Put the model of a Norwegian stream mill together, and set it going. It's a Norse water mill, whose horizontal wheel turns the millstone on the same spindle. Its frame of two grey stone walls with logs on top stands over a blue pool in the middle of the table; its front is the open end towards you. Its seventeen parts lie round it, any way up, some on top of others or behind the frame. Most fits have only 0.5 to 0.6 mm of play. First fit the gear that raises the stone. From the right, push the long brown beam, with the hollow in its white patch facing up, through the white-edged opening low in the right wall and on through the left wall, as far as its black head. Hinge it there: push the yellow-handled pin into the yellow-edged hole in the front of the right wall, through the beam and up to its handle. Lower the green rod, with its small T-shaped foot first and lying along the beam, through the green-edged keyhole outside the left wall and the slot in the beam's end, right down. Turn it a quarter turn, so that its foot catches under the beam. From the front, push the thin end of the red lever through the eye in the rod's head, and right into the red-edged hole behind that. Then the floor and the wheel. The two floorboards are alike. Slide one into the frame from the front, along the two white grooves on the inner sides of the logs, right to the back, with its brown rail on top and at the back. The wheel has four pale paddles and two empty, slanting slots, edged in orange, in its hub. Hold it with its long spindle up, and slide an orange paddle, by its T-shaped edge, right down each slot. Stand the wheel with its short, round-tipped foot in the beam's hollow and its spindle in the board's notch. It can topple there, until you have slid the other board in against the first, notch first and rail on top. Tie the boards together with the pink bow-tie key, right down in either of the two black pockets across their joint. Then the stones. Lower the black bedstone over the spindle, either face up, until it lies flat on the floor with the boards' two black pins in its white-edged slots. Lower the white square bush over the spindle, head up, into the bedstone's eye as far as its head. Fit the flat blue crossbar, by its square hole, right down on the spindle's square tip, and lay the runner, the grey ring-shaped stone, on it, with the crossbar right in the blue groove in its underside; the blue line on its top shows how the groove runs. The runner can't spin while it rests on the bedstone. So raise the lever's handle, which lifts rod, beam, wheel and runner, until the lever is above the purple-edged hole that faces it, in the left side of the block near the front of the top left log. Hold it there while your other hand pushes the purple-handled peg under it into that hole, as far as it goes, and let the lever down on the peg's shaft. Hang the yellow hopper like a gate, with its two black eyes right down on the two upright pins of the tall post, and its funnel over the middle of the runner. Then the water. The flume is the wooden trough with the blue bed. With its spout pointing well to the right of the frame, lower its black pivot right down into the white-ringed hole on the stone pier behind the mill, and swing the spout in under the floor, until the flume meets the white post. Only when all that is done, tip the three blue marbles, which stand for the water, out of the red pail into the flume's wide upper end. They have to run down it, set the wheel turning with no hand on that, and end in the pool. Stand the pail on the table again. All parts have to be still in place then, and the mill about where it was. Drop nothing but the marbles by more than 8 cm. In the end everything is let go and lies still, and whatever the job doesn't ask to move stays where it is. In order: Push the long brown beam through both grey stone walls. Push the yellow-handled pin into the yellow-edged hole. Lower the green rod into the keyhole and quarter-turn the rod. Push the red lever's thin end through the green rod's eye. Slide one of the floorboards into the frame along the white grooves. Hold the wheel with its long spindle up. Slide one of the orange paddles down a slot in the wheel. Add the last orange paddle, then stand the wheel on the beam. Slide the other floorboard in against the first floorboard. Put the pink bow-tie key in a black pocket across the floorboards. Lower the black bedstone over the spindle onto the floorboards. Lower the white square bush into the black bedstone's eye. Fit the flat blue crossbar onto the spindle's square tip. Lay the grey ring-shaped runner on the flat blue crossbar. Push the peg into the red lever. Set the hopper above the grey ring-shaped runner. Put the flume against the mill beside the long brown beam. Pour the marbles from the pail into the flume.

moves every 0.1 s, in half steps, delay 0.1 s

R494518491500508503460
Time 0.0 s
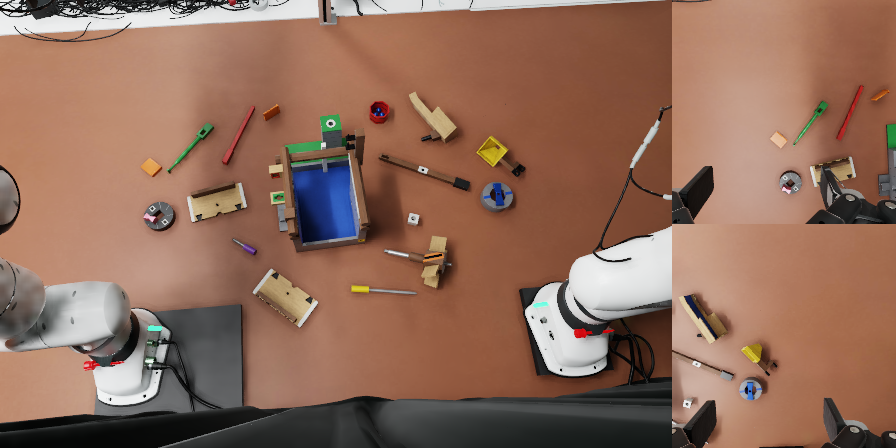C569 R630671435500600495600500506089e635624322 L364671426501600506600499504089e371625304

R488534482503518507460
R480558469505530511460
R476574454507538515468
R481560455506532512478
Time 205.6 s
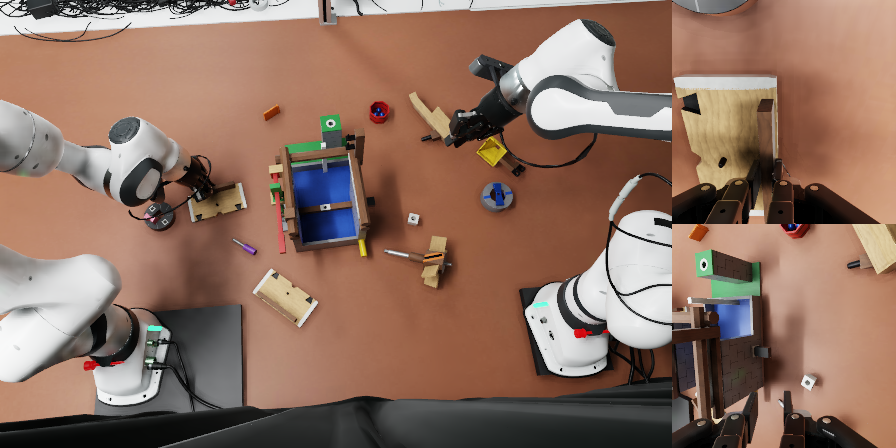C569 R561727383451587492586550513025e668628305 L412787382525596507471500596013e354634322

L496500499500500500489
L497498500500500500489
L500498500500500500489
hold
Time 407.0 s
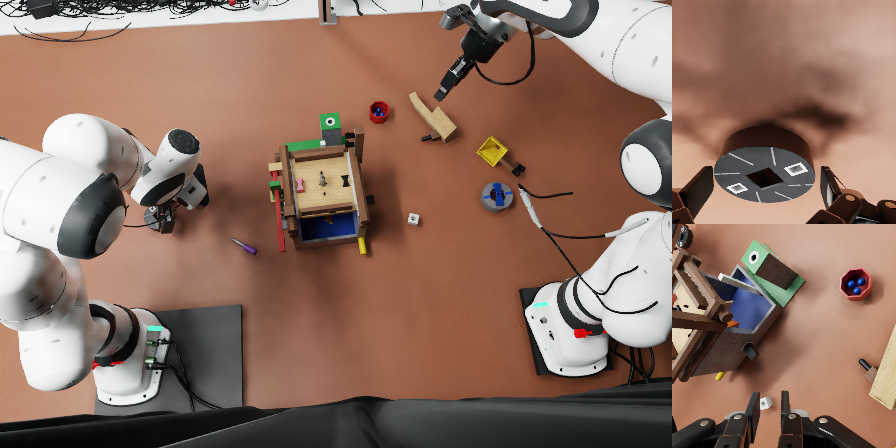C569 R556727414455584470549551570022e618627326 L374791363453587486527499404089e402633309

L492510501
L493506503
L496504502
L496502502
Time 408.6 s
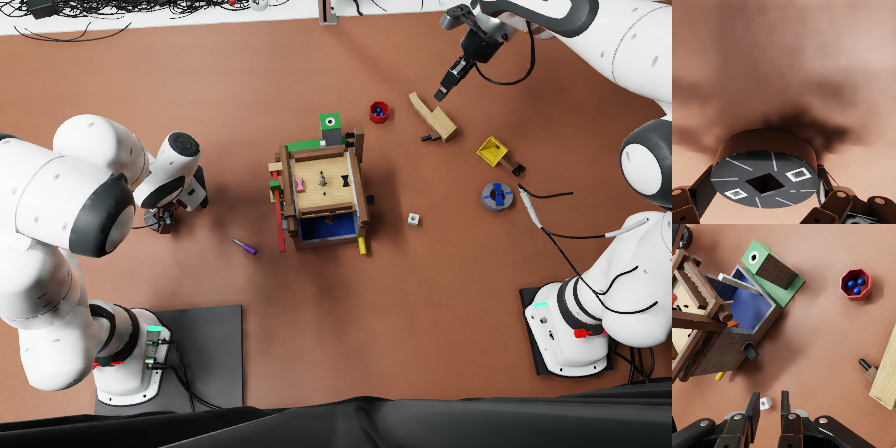C569 R556727414455584470549551570022e618627326 L373792363452587486527499404081e404634310

L502494501
L500494500
L500496497
L500496497
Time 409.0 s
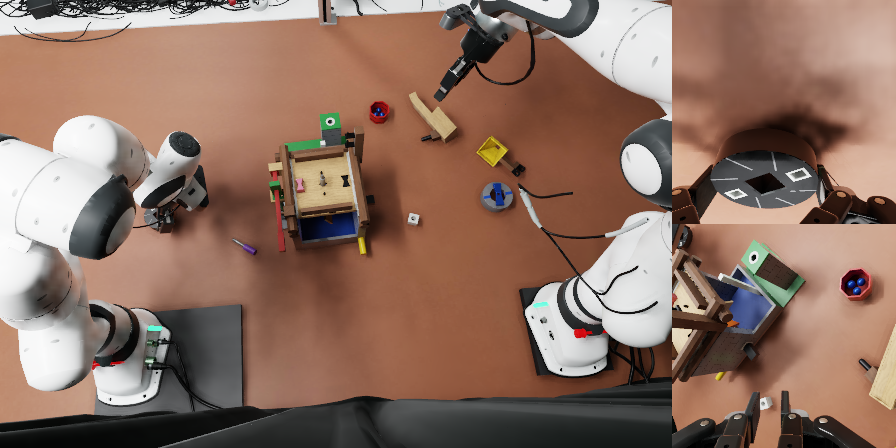C569 R556727414455584470549551570022e618627326 L373792364452587487527500404081e404634310

L500498497
L501498496
L501498496
L501498496
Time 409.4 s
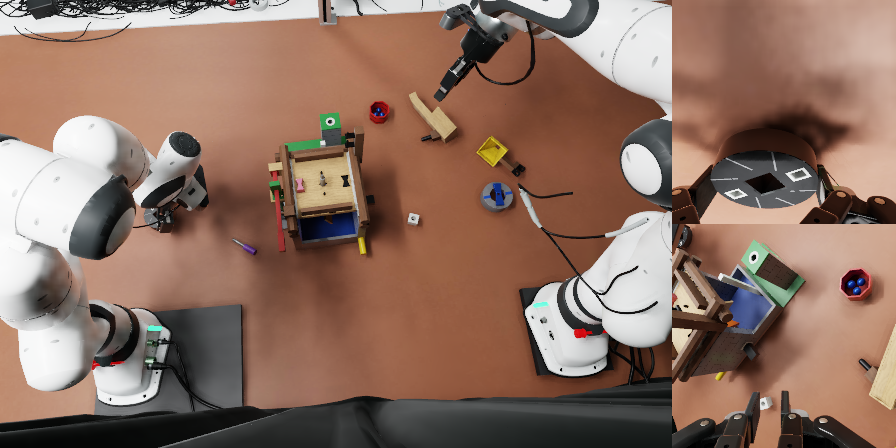C569 R556727414455584470549551570022e618627326 L373792364452587487527501404081e404634310

L501498496
L499498494
L499500494
L498500496
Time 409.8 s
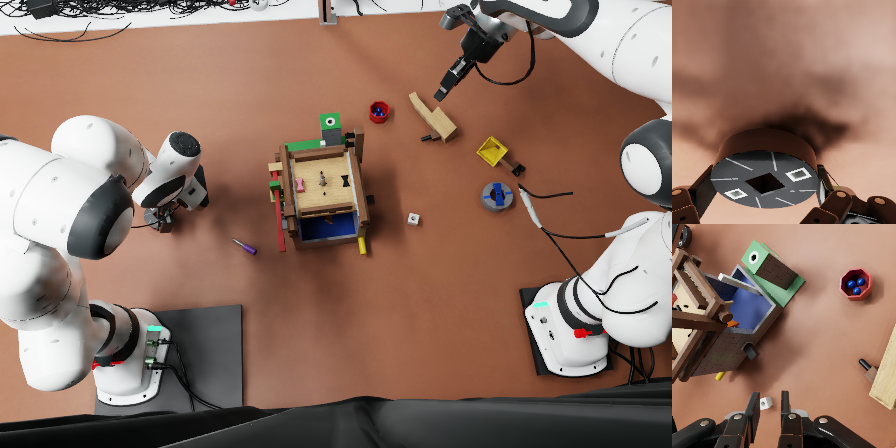C569 R556727414455584470549551570022e618627326 L373791364452587487527501404081e404634309

hold
hold
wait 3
L500482500
L500462500
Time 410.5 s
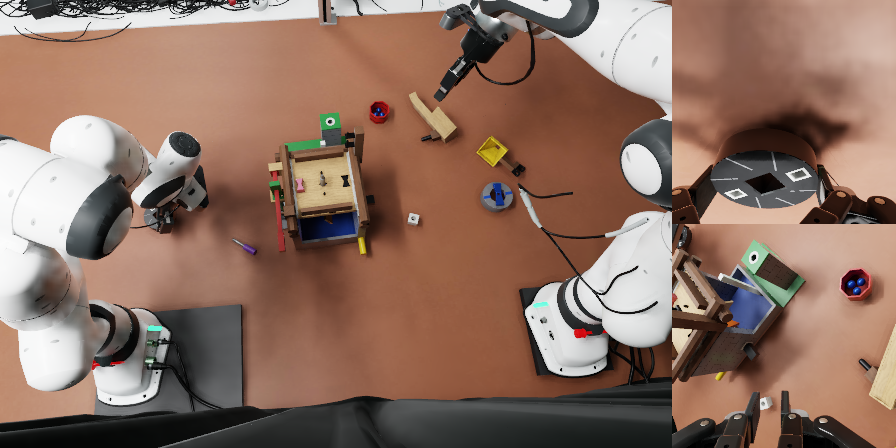C569 R556727414455584470549551570022e618627326 L373791363452587487527500404081e403633309

L504438501498502499490
L513420499500504497490
L538402498499508494490
L560390498500512490490
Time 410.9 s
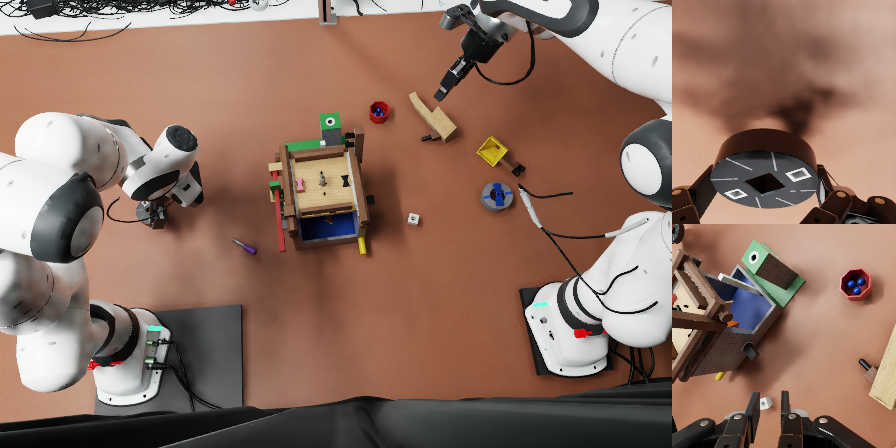C569 R556727414455584470549551570022e618627326 L371783364448585488525501403081e393629305

L595386501499516487490
L619384505500518486490
L635388507502518487490
L640392510501520491490e452500481
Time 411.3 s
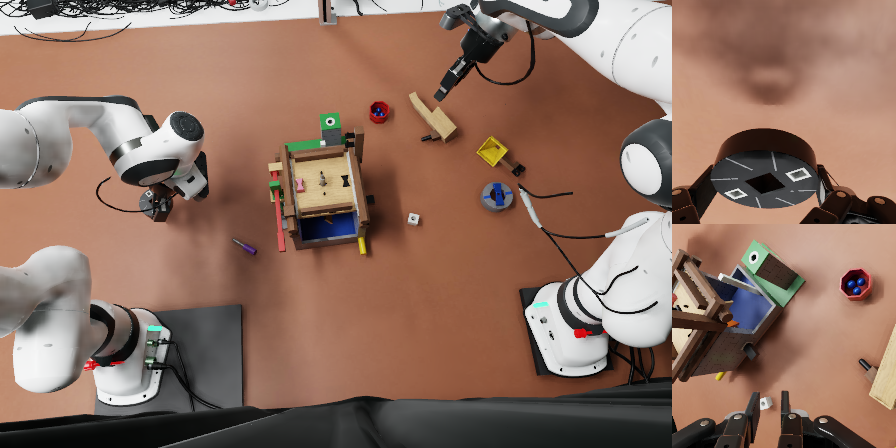C569 R556727414455584470549551570022e618627326 L382767364450586491517499402081e367624300

L642400510502522497490e504498488
L645408507500522500490
L633424506497520500490
L620436504496520502490
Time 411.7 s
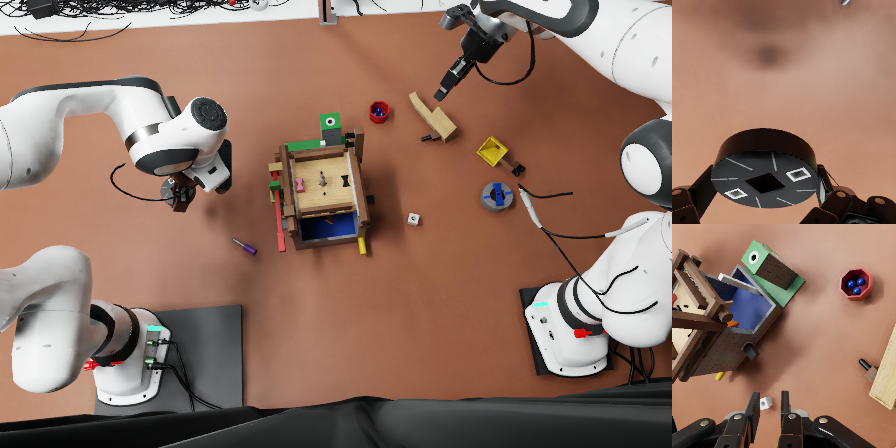C569 R556727414455584470549551570022e618627326 L401752365453588498507502400081e360625298

L606446506496518502490
L579464507495514504490
L580468505495512504490
L587466505494514505490
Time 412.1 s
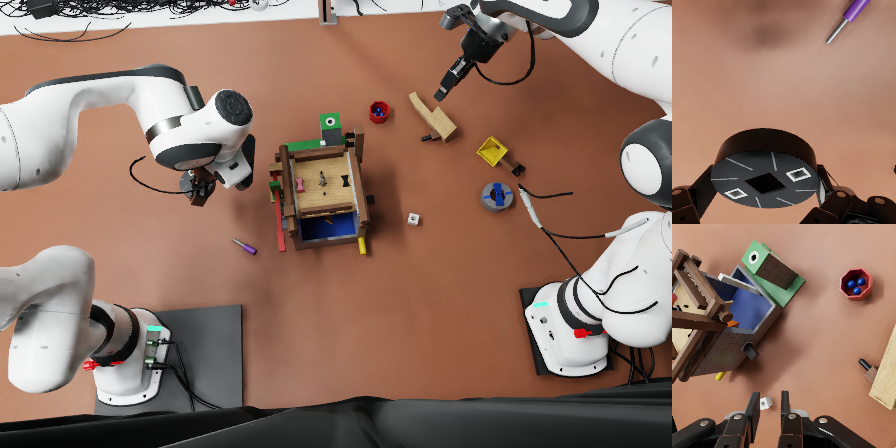C569 R556727414455584470549551570022e618627326 L414744366454589502500502400081e364624298

L600462504494516505490
L587470502497514505490
L591470503497514505490
L596470502495516507490
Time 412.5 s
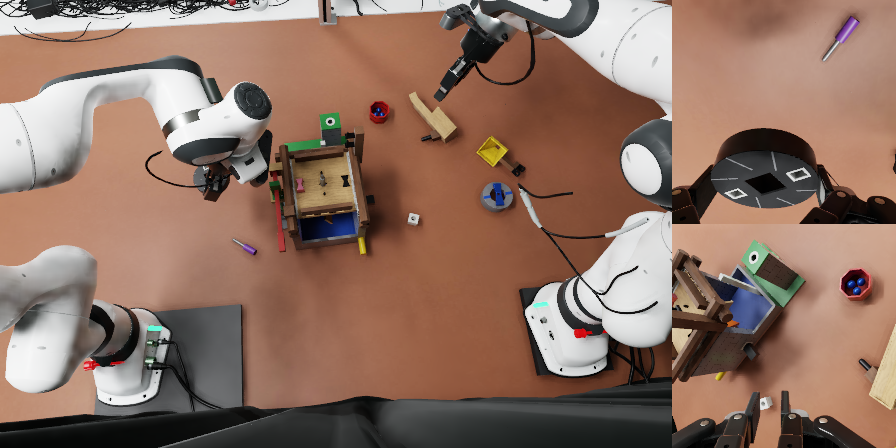C569 R556727414455584470549551570022e618627326 L424738367454589504495502400081e370624298

L605466503495516507490
L591474503495514507490
L595474501498514506490
L600476500497516505490
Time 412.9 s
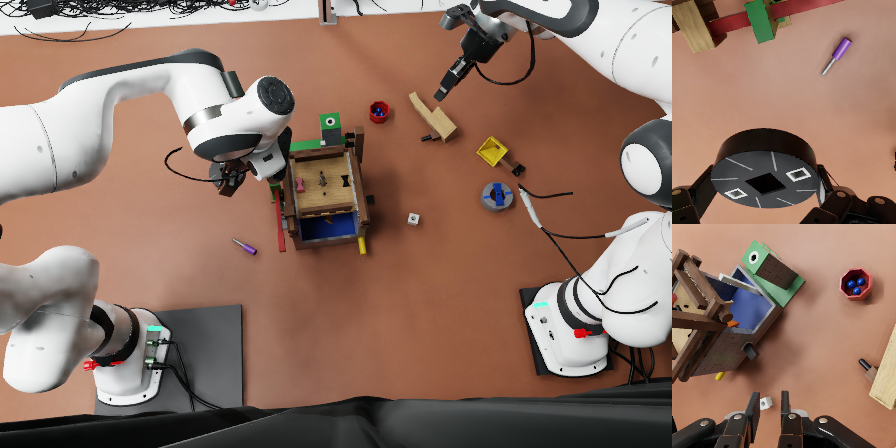C569 R556727414455584470549551570022e618627326 L434733368454589507490502401081e377624297

L610472500497518505490
L594478498495514507490
L599480499495514507490
L605482501495516507490
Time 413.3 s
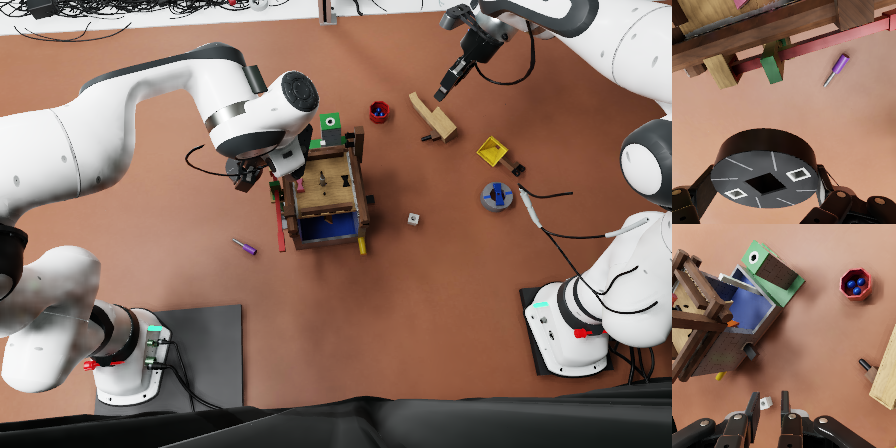C569 R556727414455584470549551570022e618627326 L444728369455589509485502401081e385624296

L615480500495518507490
L600488497498516506490
L606492496498516506490
L611494495497518508490
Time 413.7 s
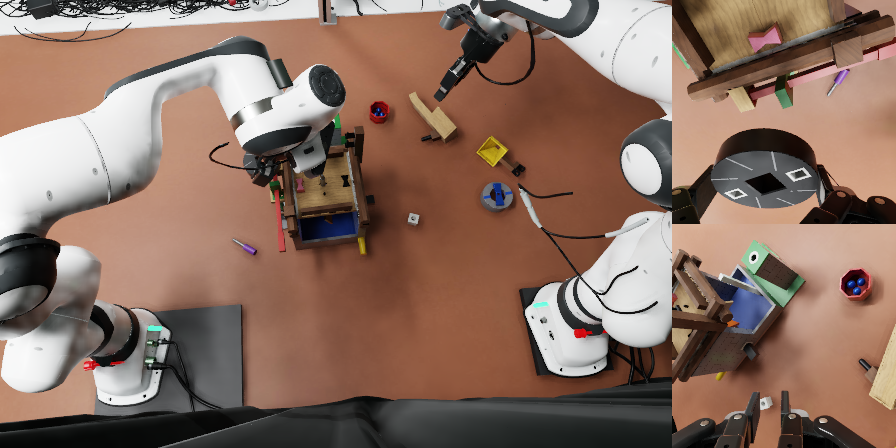C569 R556727414455584470549551570022e618627326 L455723370455588512479502402081e394626294

L620492497495518507490e608542496
L604498495495516507490e594538498
L607510497495516507490
L612522498494516505490
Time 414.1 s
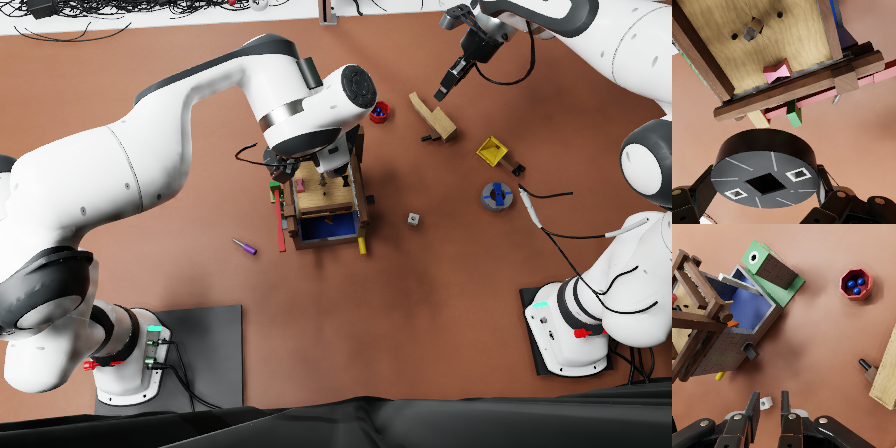C569 R556727414455584470549551570022e618627326 L467719370454588515474503404081e403629293

L619526498494518505490
L608548496495518507490
L595566494494518508490
L576574493493516507490
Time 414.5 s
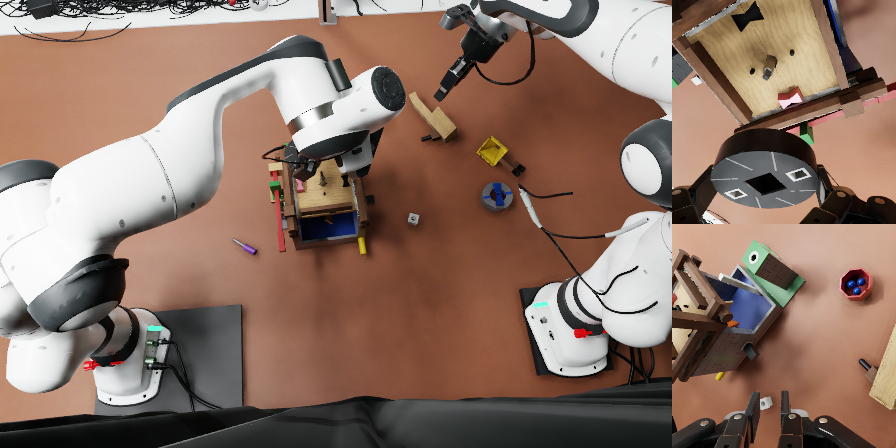C569 R556727414455584470549551570022e618627326 L478719371455587518468504405081e412633293

L559576493492514504490
L549570493493512503490
L543566494493510500490
L545558492494510498490
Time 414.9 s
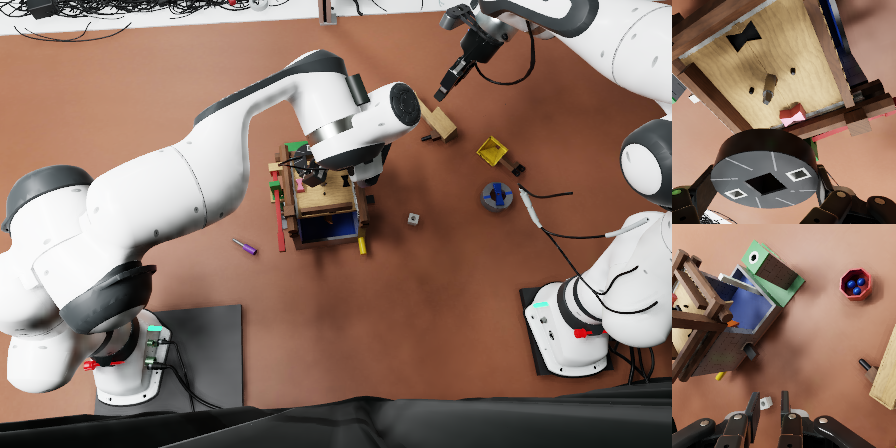C569 R556727414455584470549551570022e618627326 L481725371452585519466502406081e418637293

L545558492493510495490
L543558491493510495490
L541560490493510495490
L540562489493510495490
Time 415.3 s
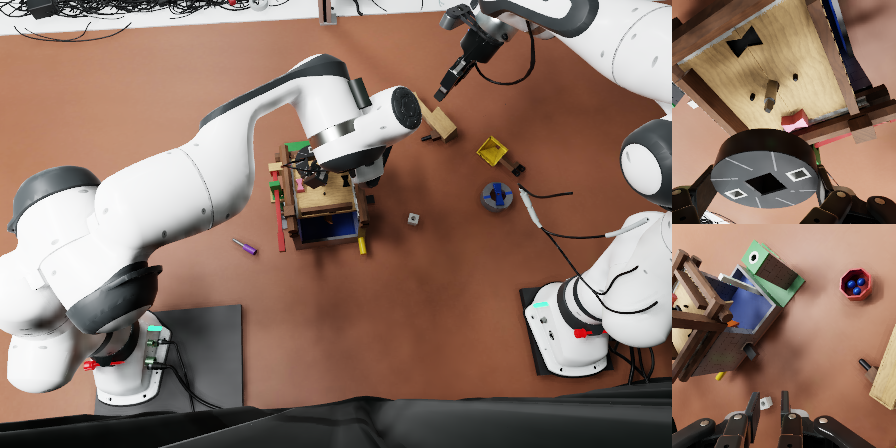C569 R556727414455584470549551570022e618627326 L482727372452585520466502406081e419638293

L538560488492510497490
L535556485492510497490
L535552485492508497490
L535548485493508495490
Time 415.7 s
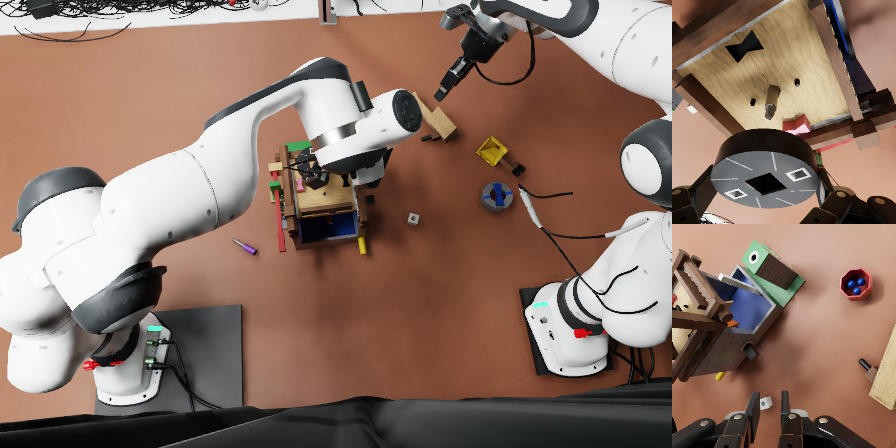C569 R556727414455584470549551570022e618627326 L482729372451585520465502406081e420639293

L534546487493508495490
L534546487493510495490
L527540490494508498490
L517528493497506500490
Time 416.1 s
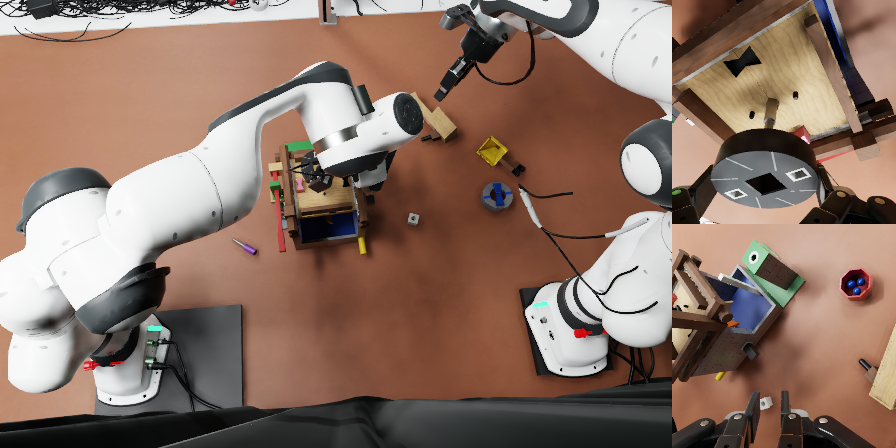C569 R556727414455584470549551570022e618627326 L485733371453586519463501407081e421640293

L510514497
L504500501
L503492502
L502490501
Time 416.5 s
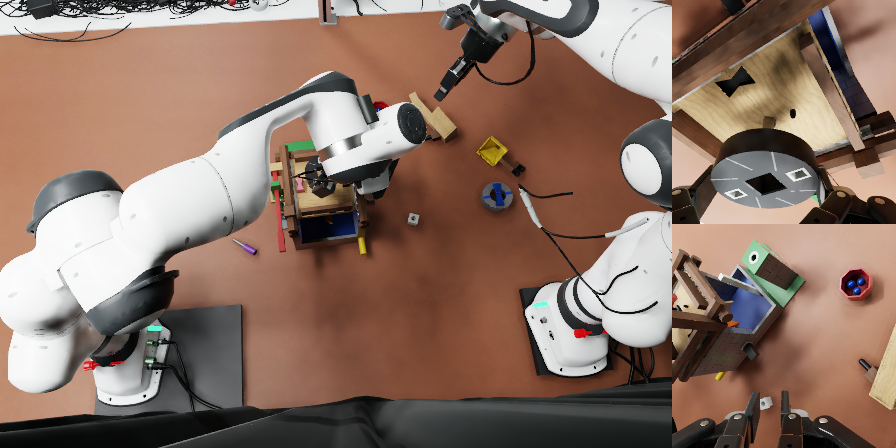C569 R556727414455584470549551570022e618627326 L486737370453586519461500408081e423641293

L502490501
L498494499
L497496498
L497496498
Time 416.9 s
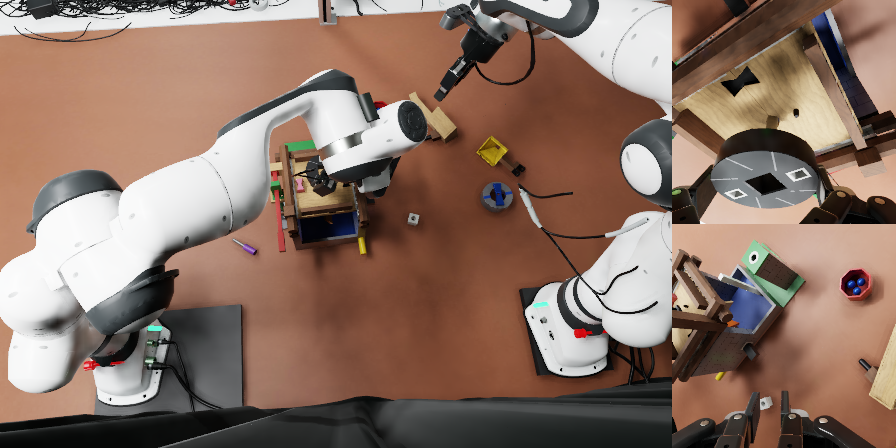C569 R556727414455584470549551570022e618627326 L487736371454587519461500408081e423641293

L495496497
L495496497
L495498497
L495502497
L495506497
L494514498
L494522498
L494530498
L496538499500498500490
L499544502
L501546506
L503540507
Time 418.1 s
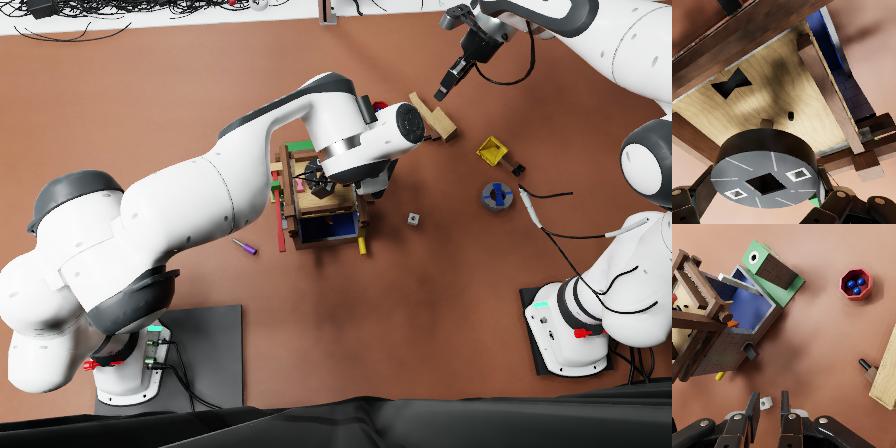C569 R556727414455584470549551570022e618627326 L486738370453586518462499408081e423641293

L504536505
L504534505
L505534503
L505534503
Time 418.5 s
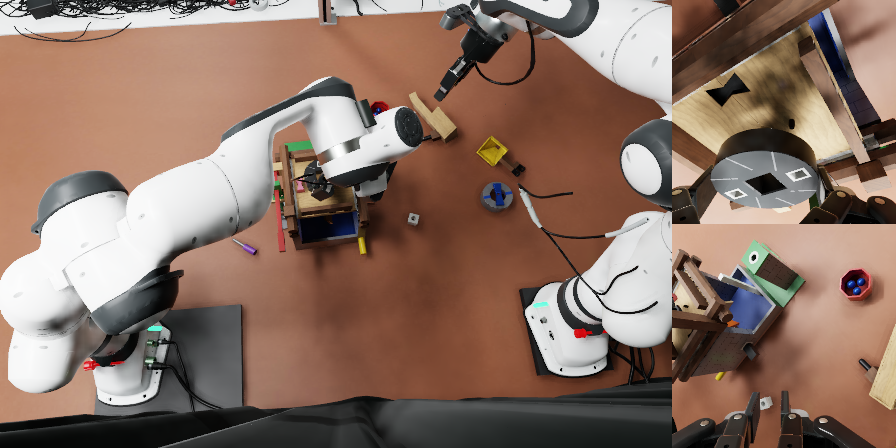C569 R556727414455584470549551570022e618627326 L485741370453586518462498408081e424642294

L505534503
L505534503
L505530503
L505526503
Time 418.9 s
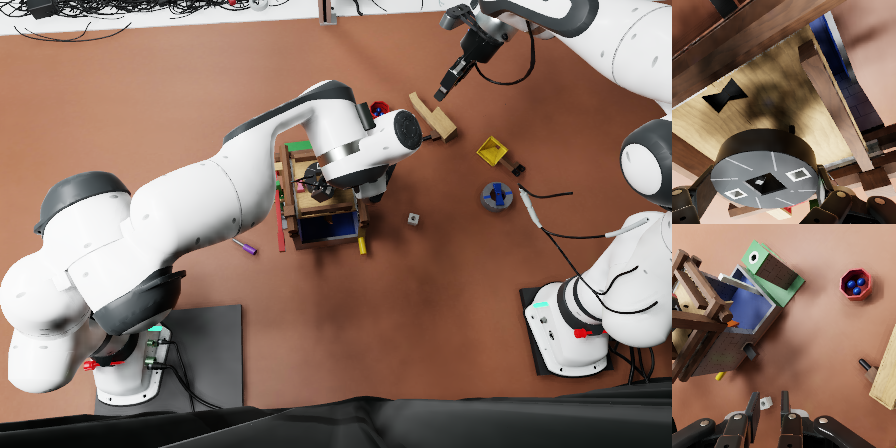C569 R556727414455584470549551570022e618627326 L485744370453586518461498408081e425643294

L507522505
L507520505
L505516503
L502512501
